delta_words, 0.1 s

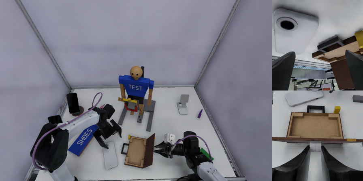R 109 731 252, -96 21 20, 19 -3 98, 20. L -143 771 316, 15 99 -8, 75 -6 65, 90. Camera 836, 0 72 69, 100 0 0

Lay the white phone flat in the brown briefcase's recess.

R close 7 L left 16 up 2 near 15 tipaway 4 cw 12 tipleft 4 open 1
